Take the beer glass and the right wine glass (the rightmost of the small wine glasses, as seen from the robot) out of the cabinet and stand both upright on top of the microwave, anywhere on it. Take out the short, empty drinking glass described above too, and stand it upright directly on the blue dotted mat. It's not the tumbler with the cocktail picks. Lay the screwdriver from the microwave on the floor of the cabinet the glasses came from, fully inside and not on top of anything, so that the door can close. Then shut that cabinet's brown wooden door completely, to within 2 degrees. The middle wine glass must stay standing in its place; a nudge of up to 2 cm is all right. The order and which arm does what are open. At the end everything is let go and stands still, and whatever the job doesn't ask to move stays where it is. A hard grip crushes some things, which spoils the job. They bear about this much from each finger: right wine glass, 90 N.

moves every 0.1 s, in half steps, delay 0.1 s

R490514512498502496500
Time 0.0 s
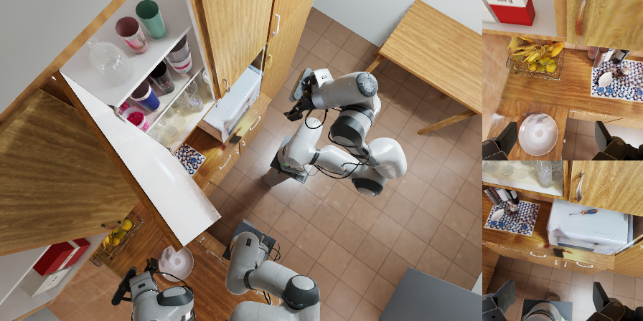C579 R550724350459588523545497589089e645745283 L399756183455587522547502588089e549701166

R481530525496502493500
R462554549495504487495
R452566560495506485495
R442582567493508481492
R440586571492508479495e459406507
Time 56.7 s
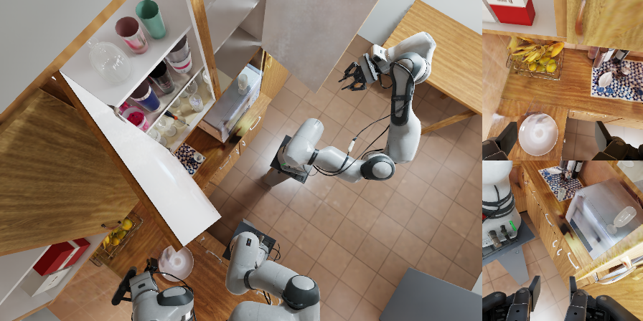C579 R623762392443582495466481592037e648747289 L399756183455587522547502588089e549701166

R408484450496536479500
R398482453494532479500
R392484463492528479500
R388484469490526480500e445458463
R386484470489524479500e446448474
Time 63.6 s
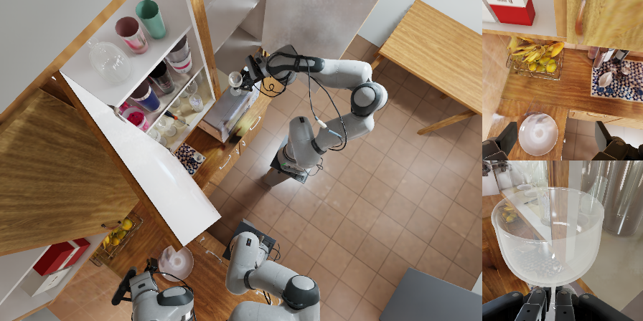C579 R496792403420554475471501596009e627707348 L399756183455587522547502588089e549701166

R517496480
R501498493
R496498502
hold
hold
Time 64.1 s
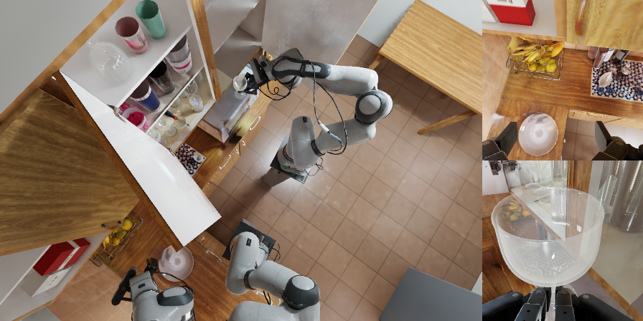C579 R498792400420555475471501596009e629707342 L399756183455587522547502588089e549701166

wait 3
R499500498e498498501
R498506492497498499491e489490501
R497516481494496496491e476480501
R498526474490496494491e461466502
R495530469488496495491e449458501
R494532465488496495491e439454499
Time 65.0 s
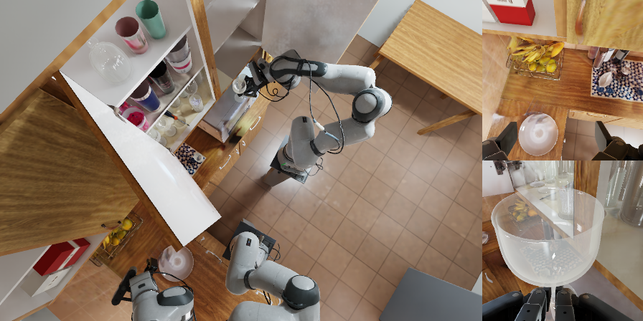C579 R498795396422555470469507595009e625704343 L399756183455587522547502588089e549701166

R493536461486496494491e428452500
R493540459486498494491e419450499
R491540460485500497491e409452497
R488540463485504497491e399456495
R485540467487506497491e390460495
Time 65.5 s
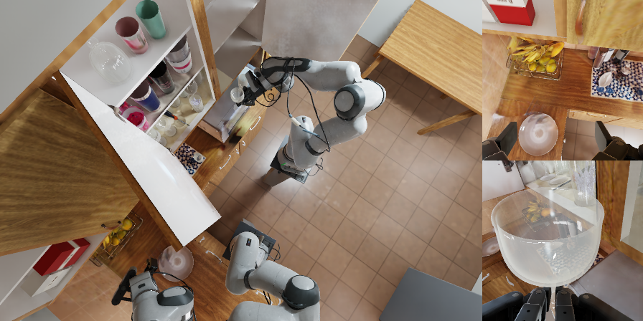C579 R495806384425553461469524592009e603692342 L399756183455587522547502588089e549701166

R485544474490508498491e383466494
R483546480492510502491e378476495
R482546491496512502491e376484494
R483548502501516502491e376494489
R487550509503518501491e376504486
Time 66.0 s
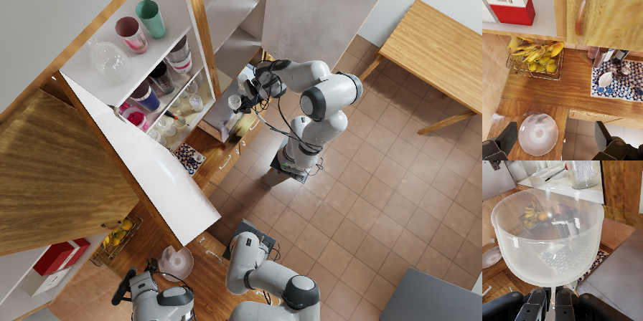C579 R491818380422552465478529593009e573687341 L399756183455587522547502588089e549701166

R491552518508518503491e379512487
R494550528513518503491e385520486
R497550533514518502491e389528485
R502548535516518501491e401532485
R507544539520516499491e411534484
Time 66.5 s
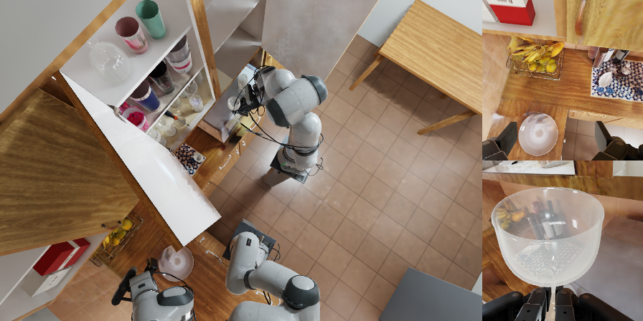C579 R490829386417553482492521597009e548690338 L399756183455587522547502588089e549701166

R509538540520514499491e423536485
R510532538520512499491e430536486
R514528536518510500491e441534490
R512522528515508499491e455528491
R511516521511506499491e468522494
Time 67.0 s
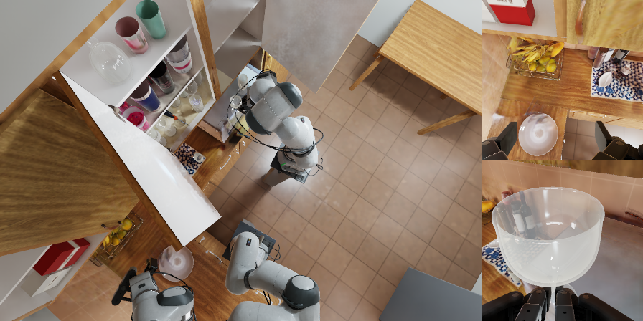C579 R492838397417555501503503600009e530699335 L399756183455587522547502588089e549701166

R509510513506504499491e480514497
R505506504e490506498
R503504501
R503504501
R504502503
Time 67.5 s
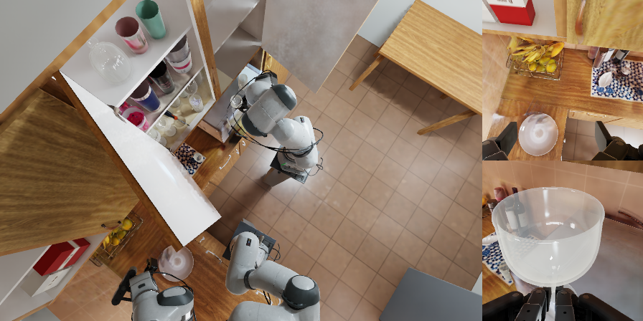C579 R492839398417555503504501600009e527701334 L399756183455587522547502588089e549701166

R505502502
R504504500
hold
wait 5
R483508502
R466518504
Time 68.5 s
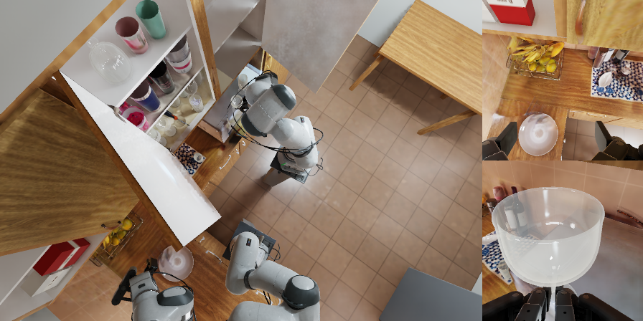C579 R493839398417555504505500600009e525702334 L399756183455587522547502588089e549701166

R443534507500502500491
R432540508e435556474
R426542509e435562470
R426542509
R429540509500504500491
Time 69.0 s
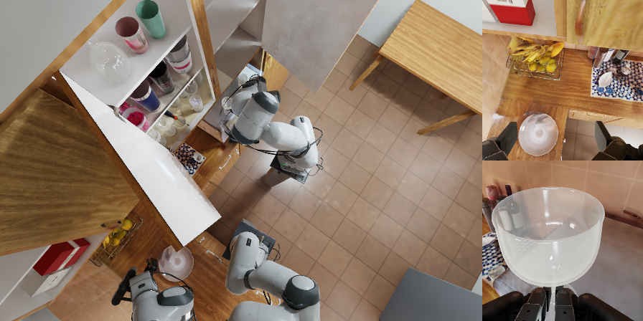C579 R477848399417555504505500600009e513713330 L399756183455587522547502588089e549701166

R436538515
R454538507e465548484
R470538506e466550481
R486528503
R489518501
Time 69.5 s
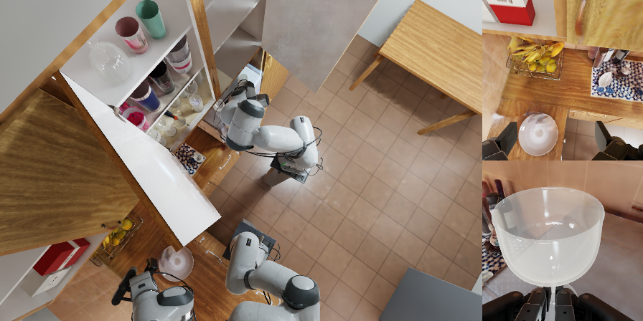C579 R464859401417555505507500600009e505724328 L399756183455587522547502588089e549701166

R496504505
R501504502
hold
hold
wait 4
R500502500500500500523
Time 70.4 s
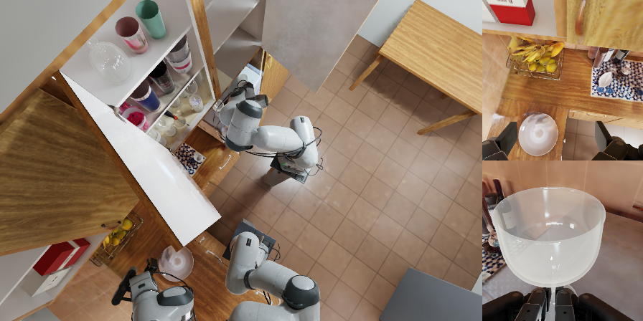C579 R463859401416554506507500600009e504726328 L399756183455587522547502588089e549701166

R499500503500500500523
R499500503500500500522
R496496502501500502519e495508487
R518490500501500502509e498504487
R538486496
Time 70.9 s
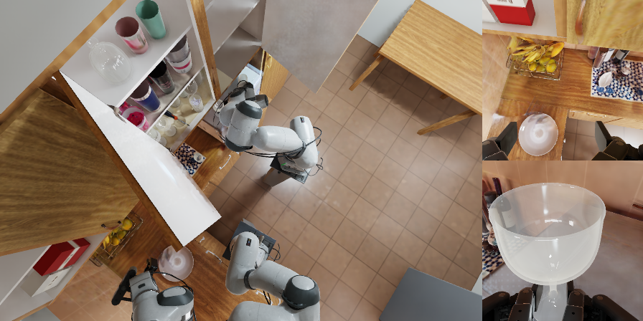C579 R464860402416555506507500600032e504727328 L399756183455587522547502588089e549701166

R566478493
R578472494
R583460491498500501500e510480493
R581452488499498498500e511478481
R578442481499496494500
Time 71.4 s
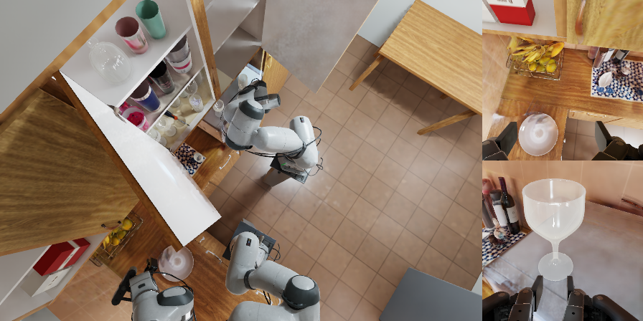C579 R483855401417555506507500600032e505724327 L399756183455587522547502588089e549701166

R574438478498498492500
R560442485499498494500
R547456487e514480470
R521480492e500500478
R505494493
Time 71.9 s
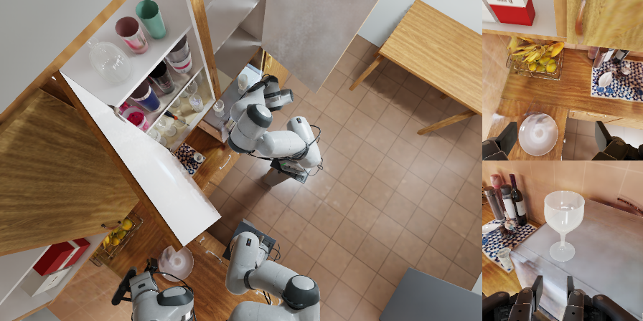C579 R499843398420560505505499600032e510717321 L399756183455587522547502588089e549701166

hold
R498496501
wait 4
R498498496497500499500e504496498
R500502487493500499500e508488503
R501506475486500498500e515480512
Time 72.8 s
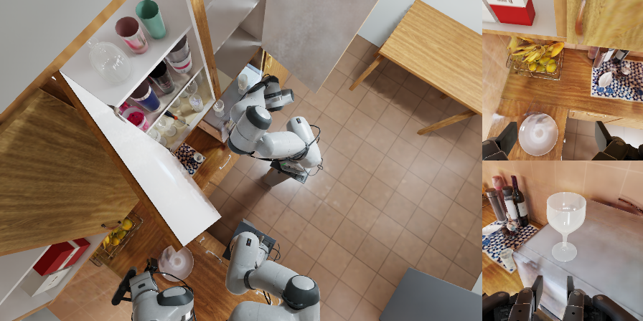C579 R499842396420560503505502600032e510716321 L399756183455587522547502588089e549701166

R502506463478502500500e524468526
R502506454473500500500e533462535
R501502445470498502500e541454542
R497496437465498502500e551450544
R497488432462496501500e563446544
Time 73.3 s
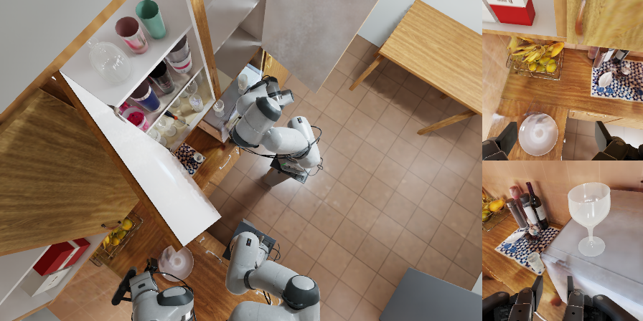C579 R498843384420559489505525597032e518708327 L399756183455587522547502588089e549701166

R495478428462492501500e574444543
R495468428463488503500e583444545
R496458430465486502500e595446541
R500450435470484502500e606448536
R503444440474482502500e616454529
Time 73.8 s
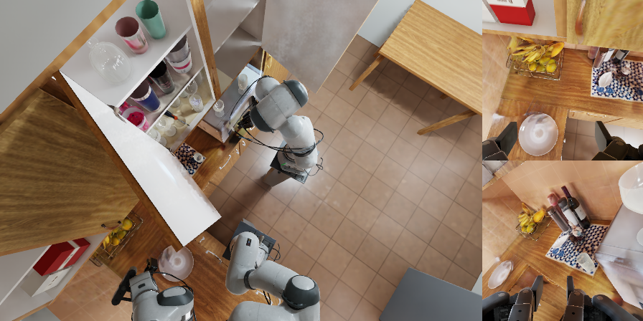C579 R497833362422548460494558581032e541694337 L399756183455587522547502588089e549701166

R509440451479480502500e622462523
R513436464486478503500e628468514
R518436478492478502500e633476502
R523440488500478500500e635486492
R529444503509480500500e635494479
